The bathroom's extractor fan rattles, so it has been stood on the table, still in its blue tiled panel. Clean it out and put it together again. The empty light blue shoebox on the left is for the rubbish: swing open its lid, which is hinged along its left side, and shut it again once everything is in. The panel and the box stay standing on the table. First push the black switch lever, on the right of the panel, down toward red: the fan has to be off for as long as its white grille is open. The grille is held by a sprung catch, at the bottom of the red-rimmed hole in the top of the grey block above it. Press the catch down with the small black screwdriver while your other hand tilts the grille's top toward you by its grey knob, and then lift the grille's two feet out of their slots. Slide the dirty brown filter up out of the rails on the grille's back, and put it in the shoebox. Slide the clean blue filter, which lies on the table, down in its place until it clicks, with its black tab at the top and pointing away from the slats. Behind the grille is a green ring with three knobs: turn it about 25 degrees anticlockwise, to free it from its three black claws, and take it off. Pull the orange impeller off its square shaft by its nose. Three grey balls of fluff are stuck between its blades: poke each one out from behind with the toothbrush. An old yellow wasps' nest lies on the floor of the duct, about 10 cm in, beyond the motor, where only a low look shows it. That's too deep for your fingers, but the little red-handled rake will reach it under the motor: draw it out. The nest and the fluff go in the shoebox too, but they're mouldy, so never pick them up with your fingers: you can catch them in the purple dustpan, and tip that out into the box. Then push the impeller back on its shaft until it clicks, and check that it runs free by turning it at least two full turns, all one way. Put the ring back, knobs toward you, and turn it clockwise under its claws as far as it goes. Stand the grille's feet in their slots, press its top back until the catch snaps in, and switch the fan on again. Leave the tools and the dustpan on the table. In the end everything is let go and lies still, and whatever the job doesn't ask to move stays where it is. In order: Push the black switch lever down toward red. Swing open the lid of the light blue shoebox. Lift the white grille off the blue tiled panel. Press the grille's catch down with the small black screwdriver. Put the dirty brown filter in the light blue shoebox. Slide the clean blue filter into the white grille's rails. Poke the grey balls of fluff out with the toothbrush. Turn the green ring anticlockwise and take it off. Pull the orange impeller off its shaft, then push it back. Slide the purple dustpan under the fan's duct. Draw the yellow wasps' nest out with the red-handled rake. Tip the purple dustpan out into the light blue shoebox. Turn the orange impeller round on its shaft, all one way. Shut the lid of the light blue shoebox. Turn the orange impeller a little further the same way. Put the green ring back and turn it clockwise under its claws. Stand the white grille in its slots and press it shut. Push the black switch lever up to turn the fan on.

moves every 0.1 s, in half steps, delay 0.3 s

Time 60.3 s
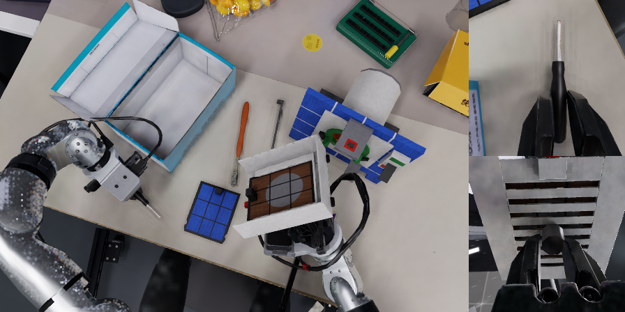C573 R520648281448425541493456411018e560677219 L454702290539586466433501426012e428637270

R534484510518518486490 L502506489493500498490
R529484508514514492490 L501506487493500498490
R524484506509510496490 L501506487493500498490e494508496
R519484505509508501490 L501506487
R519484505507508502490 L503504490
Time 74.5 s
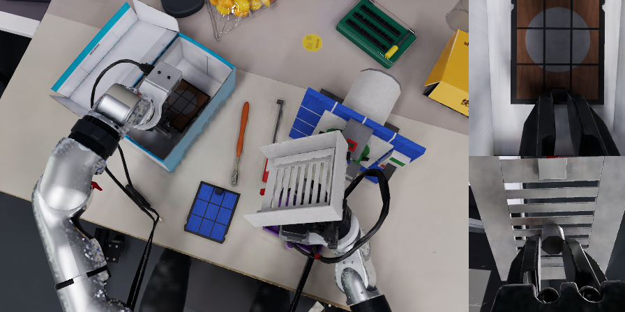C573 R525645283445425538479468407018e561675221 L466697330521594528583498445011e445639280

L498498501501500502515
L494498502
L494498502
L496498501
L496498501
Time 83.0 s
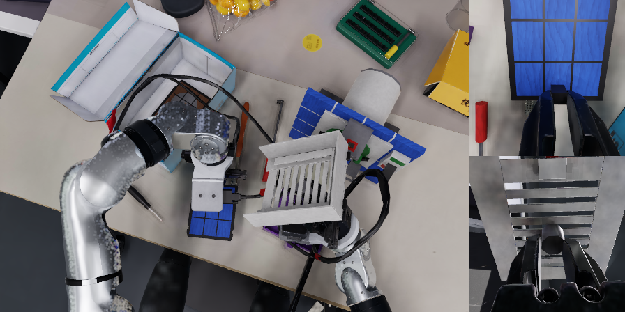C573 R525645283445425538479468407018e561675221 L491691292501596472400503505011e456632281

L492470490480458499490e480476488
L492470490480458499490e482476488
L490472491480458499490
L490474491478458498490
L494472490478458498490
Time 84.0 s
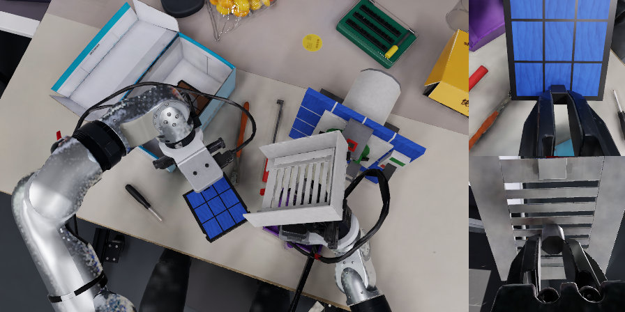C573 R525645283445425538479468407018e561675221 L488677290528586458417500445011e445625276

L498470490478460500490
L498470490478460500490
L496470491477458501490
L497470493477458501490
L497470493475460501490
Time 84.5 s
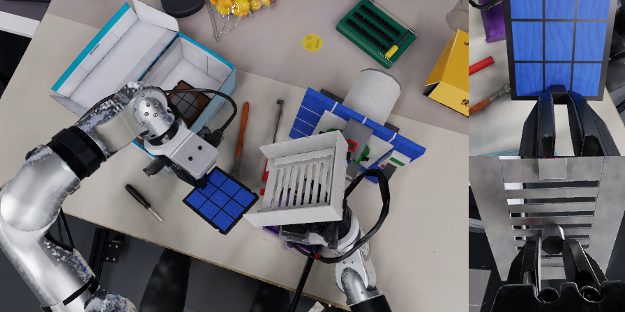C573 R525645283445425538479468407018e561675221 L487669289542580458437492423011e440622272

L495472493475460501490
L494470496473460502490
L493470498472462505490
L501484497478474504490
L507494497486484501490e499506503
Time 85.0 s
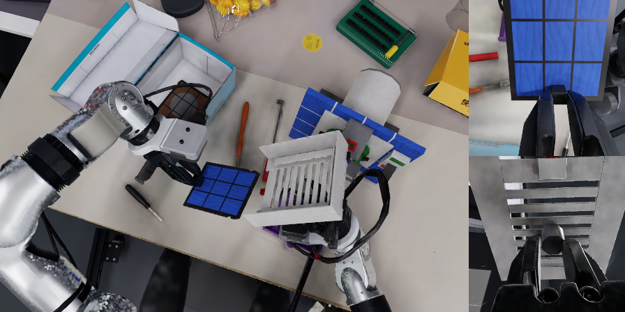C573 R525645283445425538479468407018e561675221 L486662289555574461463480409011e436619268

L515502494492492501490e500506506
L518502491496496500490
L520502490496498501490
L515502490
L510502494
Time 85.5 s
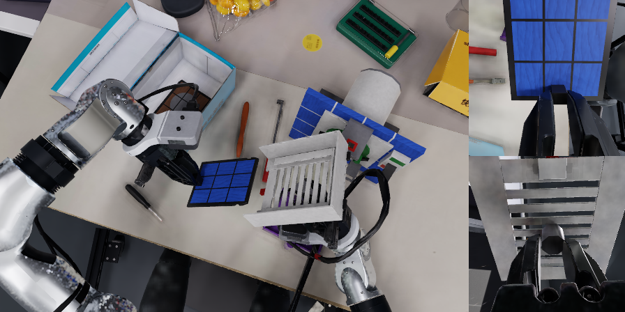C573 R525645283445425538479468407018e561675221 L487659288560570462479468408011e435619267

L505502496
L503502497
L503500497
L503500497
L503500497
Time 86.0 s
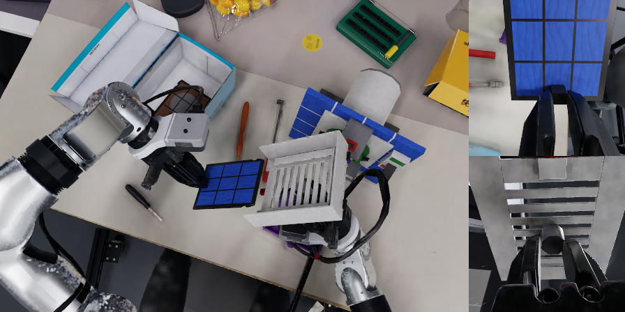C573 R525645283445425538479468407018e561675221 L489660288560570462480467408011e436619268

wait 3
L504504494
L508508493
L508508493
L510508492498500501490
L512508491
L510508492
L513502495
L514496497
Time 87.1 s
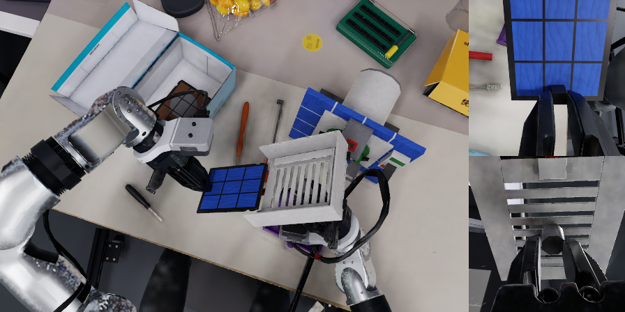C573 R525645283445425538479468407018e561675221 L490661286560570461480467408011e436619268

L514494497497500499490
L514492497
L514492499499500496490
L513492501
L515492501499498496490
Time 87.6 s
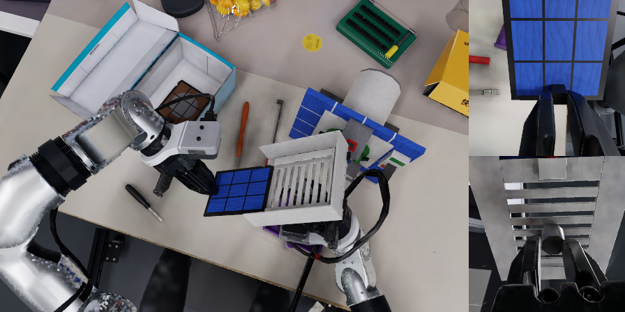C573 R525645283445425538479468408018e561675221 L493661285560570461480466408011e437619268

L515492501498498494490
L515492501498498494490
L517490500500498494490
L519488499499500492490
L516488498499500492490
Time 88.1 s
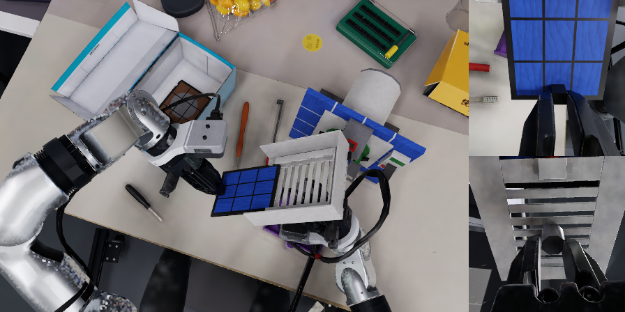C573 R525645284446425538479468408018e561675221 L495660285562568461480465408011e439618269

L516488498499500492490
L521486498501500491490
L519486499499500492490
L519486499500500494490
L517486500
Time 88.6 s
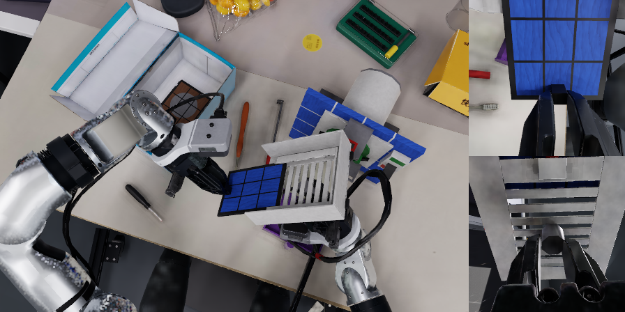C573 R526645284446425538478468408018e561675221 L498659285565566461481465408011e439618269

L517484500
L517484500e502506506
L517484500e502506506
L517484500502500495490
L517482500504500494490
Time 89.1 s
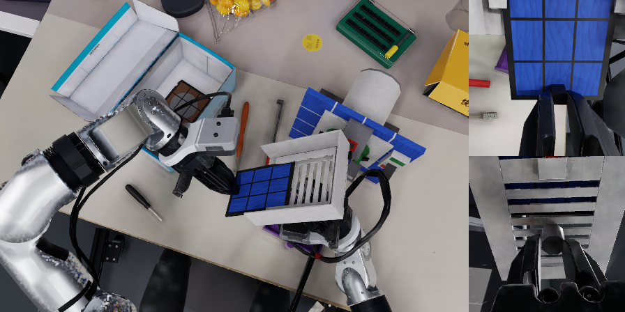C573 R526645284446425539479468408018e561675221 L501658285566564461480464409011e441618270

L516484502
L516484502
L516484502
L516484502
L515484501
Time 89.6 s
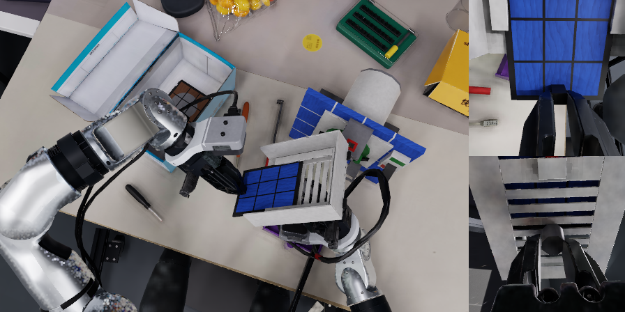C573 R525645283445425538479468408018e561675221 L504656285567563461480465409011e442618271

L516484502
L516484502
L516484502
L515484501e507506508
L516484502e507508508
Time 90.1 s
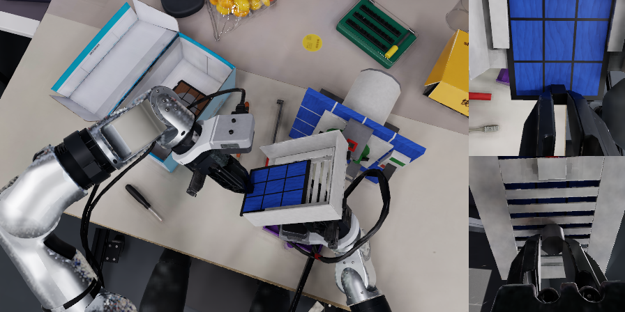C573 R525645283445425538479468408018e561675221 L506654285567563461480465409011e444618272

L516484502
L500500500500500500490
R497502499 L500500500
hold
hold
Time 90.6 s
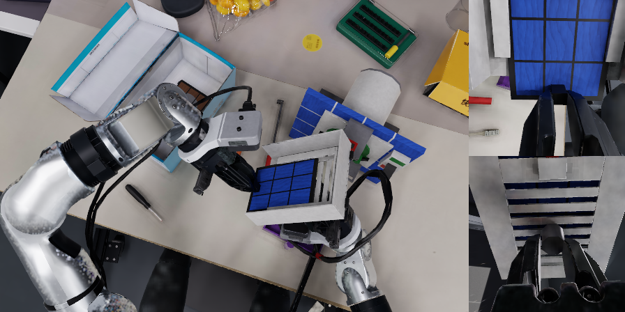C573 R526645284446425538479468408018e561675221 L509653285567563461481464409011e446618273

hold
L503496503
L508492503502498499490
L510490503
L512488504
L516486502
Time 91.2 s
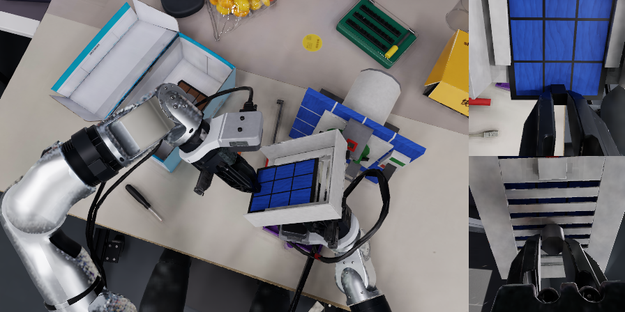C573 R525645284445425538479468408018e561675221 L509653285567563460480464409011e446618273

L516484502505500496490
R495502498 L517482500505500496490
R493504498 L519480499504500494490
R493504498 L519480499504500494490e507504506
R493504498 L518480502504500494490e507506506
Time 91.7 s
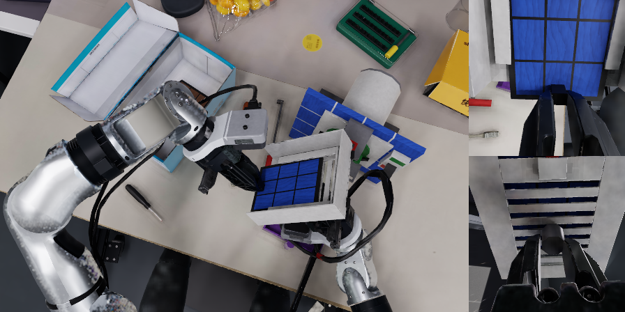C573 R526645284447425538478469408018e561675221 L510652285566564461482463409011e448618273

R496504501 L515484505507500495490
R496504501 L513484506507500497490
R498504501 L508490503
R499504503 L504492505
R496504501 L503492503
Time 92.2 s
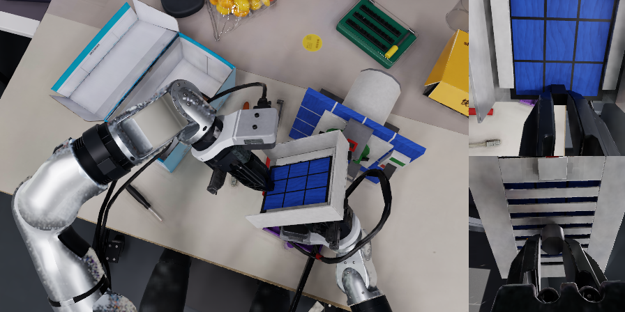C573 R526645283446425537479469407018e561675221 L513649285567563462480465408011e449618274

R496504501 L503492503
R497504503 L503492503
R496504501 L503492503
R496504501 L503492503
R496504501 L503492503
R497504503 L503492503
R497506503 L503494503
R497506503 L503494503
R497506503 L503496501
